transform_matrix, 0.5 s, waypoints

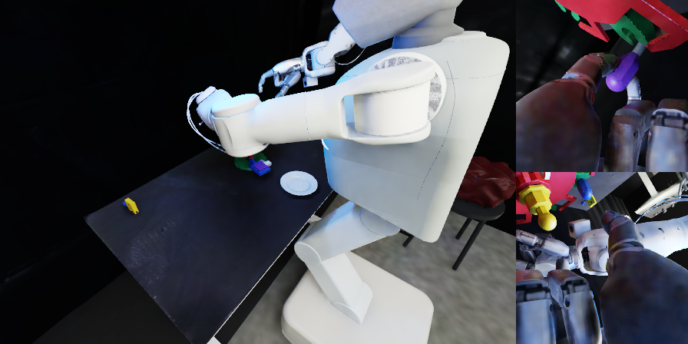R 444 -40 304, 12 60 -79, -99 0 -15, 61, tips -54 -59 203, -53 -134 204, -26 -75 100, -5 -78 93, 13 -85 83. L 622 3 204, 0 -70 -71, 100 0 1, 19, tips -42 82 194, -42 110 195, -25 77 99, -4 79 94, 15 84 84. Camera -80 660 622, 51 -60 -62, -77 -64 0
right matrix: 0.090 -0.988 0.122 0.444 -0.803 0.000 0.596 -0.040 -0.589 -0.152 -0.794 0.304; gripper: 0.061; thumb: -0.054 -0.059 0.203; index: -0.053 -0.134 0.204; middle: -0.026 -0.075 0.100; ring: -0.005 -0.078 0.093; little: 0.013 -0.085 0.083
left matrix: 0.007 1.000 0.004 0.622 0.714 -0.002 -0.700 0.003 -0.700 0.007 -0.714 0.204; gripper: 0.019; thumb: -0.042 0.082 0.194; index: -0.042 0.110 0.195; middle: -0.025 0.077 0.099; ring: -0.004 0.079 0.094; little: 0.015 0.084 0.084

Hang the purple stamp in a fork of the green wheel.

right matrix: 0.091 -0.989 0.121 0.444 -0.804 -0.001 0.595 -0.040 -0.588 -0.151 -0.795 0.304; gripper: 0.063; thumb: -0.054 -0.060 0.203; index: -0.053 -0.133 0.204; middle: -0.026 -0.076 0.100
left matrix: 0.008 1.000 0.004 0.614 0.716 -0.003 -0.698 0.004 -0.698 0.009 -0.716 0.203; gripper: 0.000
